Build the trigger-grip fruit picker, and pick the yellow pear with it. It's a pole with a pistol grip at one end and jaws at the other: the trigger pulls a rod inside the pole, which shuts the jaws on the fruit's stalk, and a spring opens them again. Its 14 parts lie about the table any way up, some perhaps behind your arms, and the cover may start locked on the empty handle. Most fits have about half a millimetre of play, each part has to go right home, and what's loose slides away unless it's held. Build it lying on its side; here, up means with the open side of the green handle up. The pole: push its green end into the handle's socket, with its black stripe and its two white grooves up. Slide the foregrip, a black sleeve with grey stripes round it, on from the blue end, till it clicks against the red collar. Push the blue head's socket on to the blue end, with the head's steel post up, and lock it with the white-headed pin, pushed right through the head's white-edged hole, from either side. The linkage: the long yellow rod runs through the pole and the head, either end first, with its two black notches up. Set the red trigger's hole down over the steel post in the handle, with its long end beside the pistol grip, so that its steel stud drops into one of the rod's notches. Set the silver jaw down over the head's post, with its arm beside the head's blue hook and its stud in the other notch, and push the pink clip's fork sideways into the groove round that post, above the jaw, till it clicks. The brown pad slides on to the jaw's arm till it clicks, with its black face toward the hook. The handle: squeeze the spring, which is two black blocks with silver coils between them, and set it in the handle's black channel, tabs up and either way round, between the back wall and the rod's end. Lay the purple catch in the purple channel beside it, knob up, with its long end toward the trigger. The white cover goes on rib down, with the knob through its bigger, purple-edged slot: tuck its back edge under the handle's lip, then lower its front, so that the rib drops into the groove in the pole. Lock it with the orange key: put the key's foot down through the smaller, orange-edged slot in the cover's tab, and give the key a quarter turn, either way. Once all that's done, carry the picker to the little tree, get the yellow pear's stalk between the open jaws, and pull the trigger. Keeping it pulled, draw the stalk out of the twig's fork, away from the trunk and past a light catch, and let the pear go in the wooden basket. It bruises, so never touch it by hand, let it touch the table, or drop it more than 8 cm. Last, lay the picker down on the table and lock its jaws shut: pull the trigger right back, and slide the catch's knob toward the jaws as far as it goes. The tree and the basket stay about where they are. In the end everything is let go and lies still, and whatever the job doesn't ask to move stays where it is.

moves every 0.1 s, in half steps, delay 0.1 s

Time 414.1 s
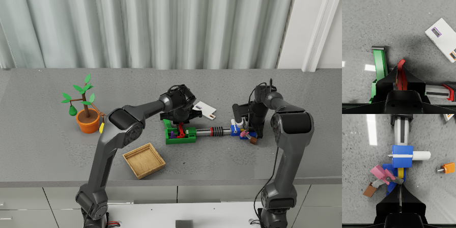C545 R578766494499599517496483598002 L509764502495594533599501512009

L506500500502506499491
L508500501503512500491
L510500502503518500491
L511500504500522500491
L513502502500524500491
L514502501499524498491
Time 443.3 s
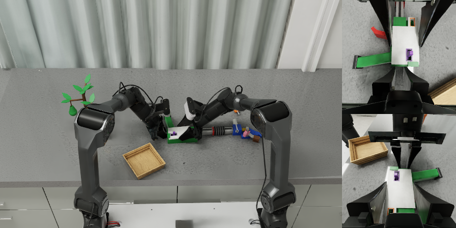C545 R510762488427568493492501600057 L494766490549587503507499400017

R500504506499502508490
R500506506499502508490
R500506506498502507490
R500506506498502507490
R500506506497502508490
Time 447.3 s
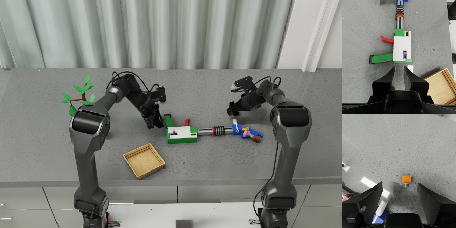C545 R567760517469584546587506548076 L491751490549587503507499400017

R517488514509506495500
R511492509506502498500
R504494505
R501496502
hold
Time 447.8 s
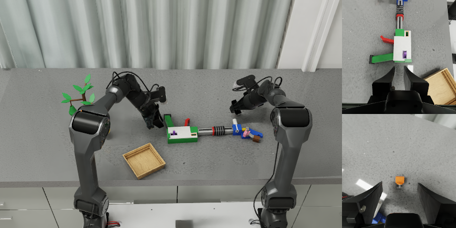C545 R569759519473582550589502546076 L491751490549587503507499400017

hold
hold
hold
R498500501500500500468
R498500501500500500468
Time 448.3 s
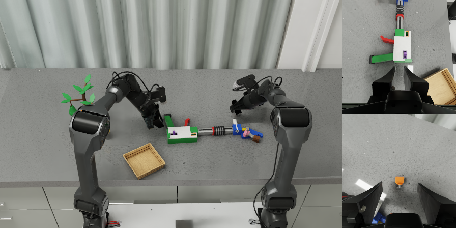C545 R569758519473582550589501546070 L491751490549587503507499400017

R498500501500502500482
hold
hold
hold
hold
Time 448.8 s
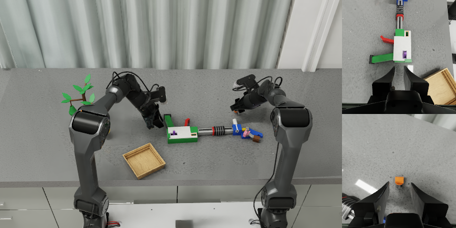C545 R570758519473582550589501546046 L491751490549587503507499400017

R495516504
R492530509500498500500
R492546512
R489558512
R491554511
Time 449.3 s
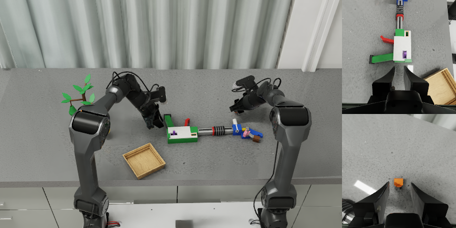C545 R569761520473581552589500545046 L491751490549587503507499400017

R491544508
R493528504
R496518501
R496512498
R497512497
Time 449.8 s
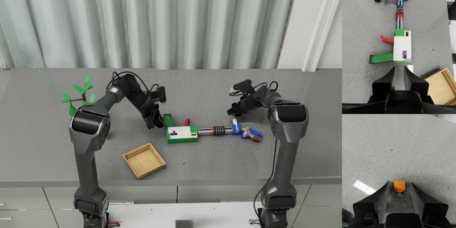C545 R568767522473581552589500546046 L491751490549587503507499400017

R497512497
R497512497
R497510497
R497506497
hold
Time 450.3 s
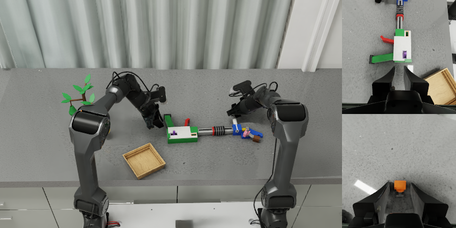C545 R568768522473582551589501546046 L491751490549587503507499400017

hold
hold
R500500500500500500460
R500500500500500500460
R499500498500500500470
R500500500500500500477
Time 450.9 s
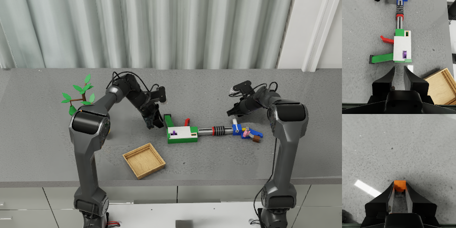C545 R568768522473582551589501546023 L491751490549587503507499400017

R500500500500500500477
R500500500500500500477
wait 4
R497480500 L500500500502500499510
R493458498 L500500500502500499510
R462438496511500498490 L500500500502500499505
R431422496524498498490
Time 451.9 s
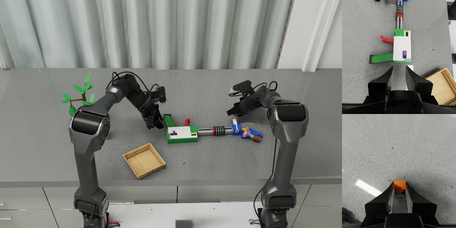C545 R567767521473582550589502546023 L491751490549587503507500400025

R397408488540496500490
R381406478546496505490
R375408465552494511490 L506478500502494499500
R374408458554490517490 L511456501502488499500
R379412445556488523490 L516424497502476496500
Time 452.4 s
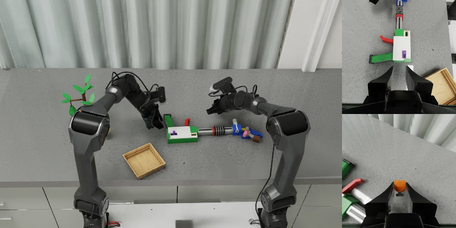C545 R543752514467568565586493550023 L491750489550587504508500400026

R383414437555488527490 L519400494503468495500
R391420425551486535490 L530382482495450488500
R397422417548482538490 L536372474490436482500
R412434412542480540490 L539386472483432480500
R420444410540476540490 L536404472479434479500
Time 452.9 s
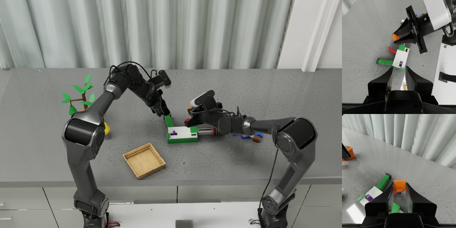C545 R519743497449542575581493559023 L497729486552583517537496407026

R435458419535476538490 L530446477474444482500
R446464425531476536490 L525478483473452487500
R456470440527480532490 L521516490475464495500
R463476450521482527490 L520538496479474500500
R474478472517486520490 L517548501489484502500
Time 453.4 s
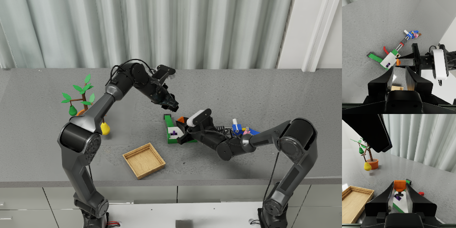C545 R509741480433520572573500568023 L502721479553583518564475428026

R481476487515490514490 L515548508498490501500
R485476495513494510490 L513532518506492500500
R487476498512494508490 L510514521508494501500
R487478498511496506490 L507500520510494499500
R489478499511496506490 L504498520509496498500
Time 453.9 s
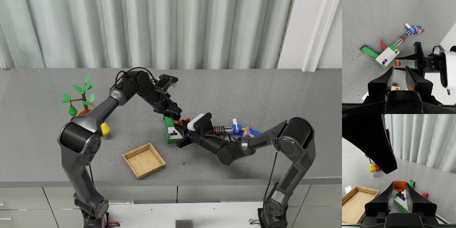C545 R508741478431516570571501570023 L504729476551585515568472432026

R489480499511496506490 L504498520507496499500
R492482499508498506490 L504498520508496501500
R494488500504498505490 L504498517507496499500
R498492501 L503498513
R498496501 L504500507
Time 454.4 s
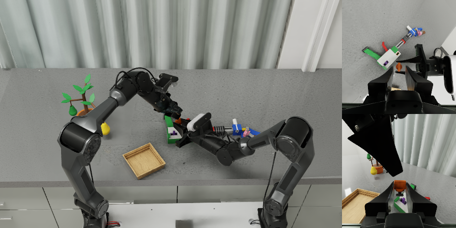C545 R507739478429511570570500571023 L504728478551584519568473432026

R498496501 L503502503
R498496501
hold
hold
hold
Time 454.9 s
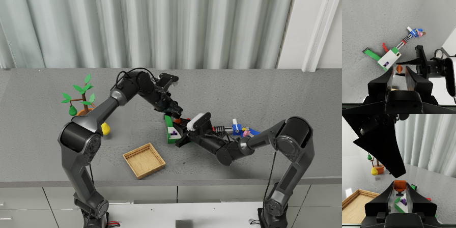C545 R506739478429510569570500572023 L504729479551584520569474432026

hold
L504512499
L506526498
L507536496
L508542493
L505528493
L503516495
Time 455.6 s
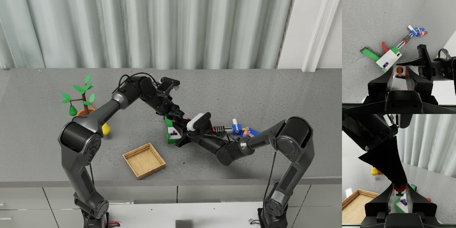C545 R506739478429510569570500572023 L505733479551584520569474433026

L502506496
L499504496
L499506496
L499506496
L499504496
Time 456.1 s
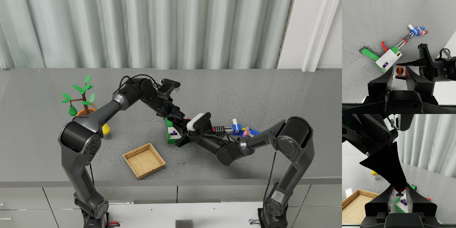C545 R506739478429510569570500572023 L506734478551584520569474433026

hold
hold
hold
hold
L500498500498500501474
L500498500500498500474
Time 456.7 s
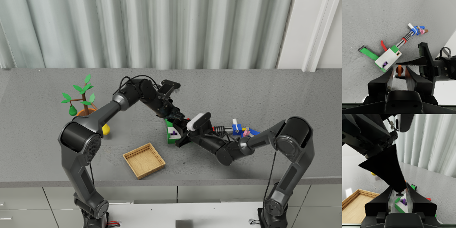C545 R506739478429510569570500572023 L506735478551584519569474432019

L500498500500498500488
L500498500500500500495
L500498500500500500495
L500498500500500500495
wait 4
R500500500500500500515
R500500500500500500515
R500500500500500500512
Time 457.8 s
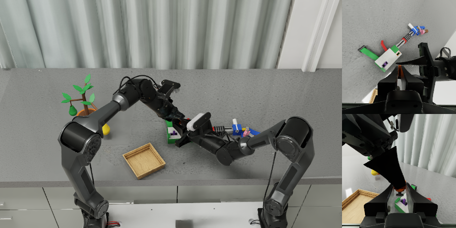C545 R506739478429510569570500572030 L506735478551584520569474433006

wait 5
R509500492
R517498483
R528498474
R534500469
R532504473
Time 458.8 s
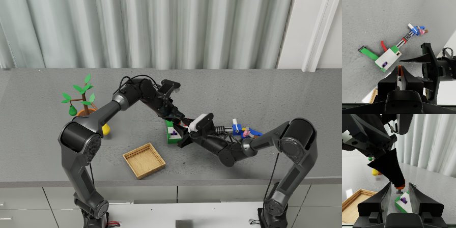C545 R508737475429510569570501572037 L506735478551584520569474433006

R526506478
R524510488498506494500
R525512495496512493500
R534522497492520488500 L510502505503510503495
R543530495488526486500 L516506510507522505495
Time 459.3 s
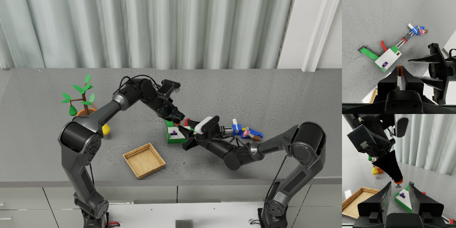C545 R513737472432511572573502569037 L506735478551584519569474432006

R553550488482530479500 L529512515513538510495
R560564480475532474500 L538518517518550511495
R560576469471526469500 L544518518519556510495
R557582462467520468500 L546516516519558510495
R547580457468512469500 L543514513519556507495
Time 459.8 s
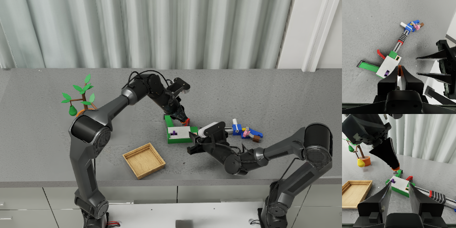C545 R523744469451528582586502551037 L512737482550585514548485413006

R539578453470504471500 L540514510517554504495
R527568455475498474500 L536518506514548504495
R519560460479494476500 L532520504513544502495
R509544471487492482500 L526528499510536502495
R503530482494490487500 L520532496507528499495
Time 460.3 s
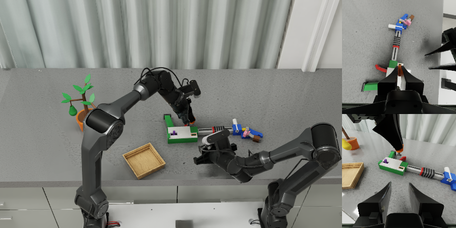C545 R531754462463548579591501542037 L519743486549587506516497401006

R497522487498488489500 L513534494503518497495
R495520491499488490500 L508534493502508496495
R495520491499488490500 L505522493
R494520490499488490500 L502510493
R492516491501488492500 L502498493
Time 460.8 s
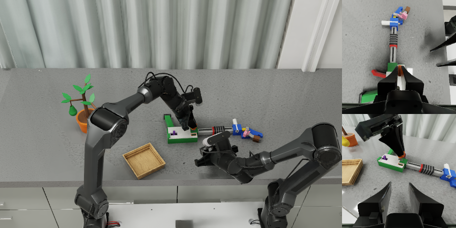C545 R532756461463550578590500543037 L521750487549587503507499400006

R492512494500492494500 L502494493
R495508497500494494500 L502494493
R499506498 L502494493
L502494493
L500494494
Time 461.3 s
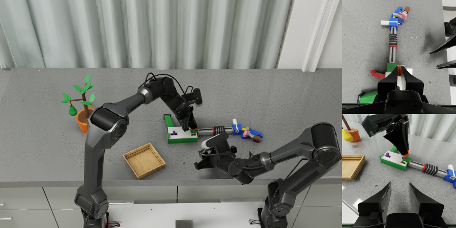C545 R531757460461551576588497547037 L521751486550587502506499400006

L500492497
L500492497
L500496500
hold
hold
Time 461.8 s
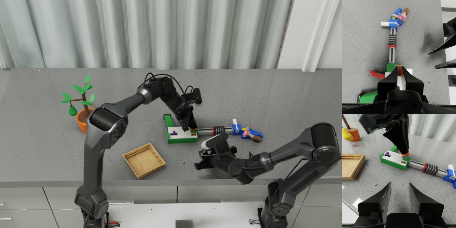C545 R531757460461552576588497547037 L521750486551586502506499400006

hold
L500506497506498510495
L502514496511498522495
L500518497512496524495
L500516503513496521495
L499516508509496513495
L499514511507498508495
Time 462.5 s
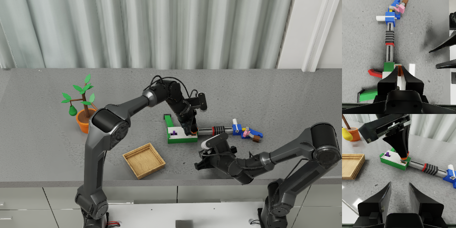C545 R531757460461552576588497547037 L522752483541591507505505400006

L499514514505498503495
L498516513
L499518511
L501518510
L502516511500498500495
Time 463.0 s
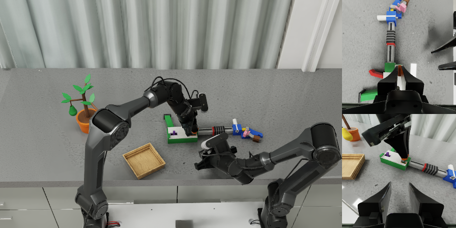C545 R531757460461552576588497547037 L522753484540591509506507400006

L500514513502498496495
L496514514502498490495
L492514515502500487495
L489510515505500488495
L488514510506500489495
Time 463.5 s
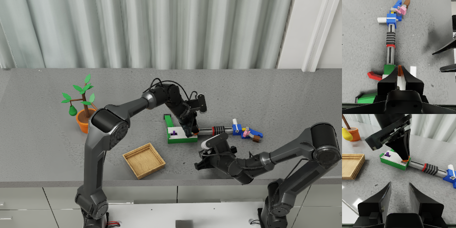C545 R531757460461552576588497547037 L523754484546588509506506400006

L489516509506498495495
L491518508
L492518507
L494518502
L493520501
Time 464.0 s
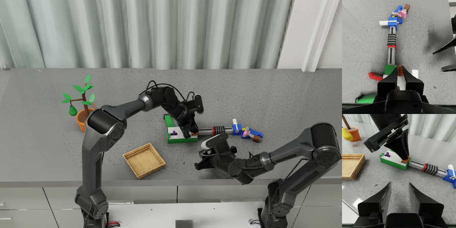C545 R531757460461552576588497547037 L523754484551585511507509401006

L493520501
L493520501495500504495
L491522502491500505495
L490524503487500503495
L491524505484500503495
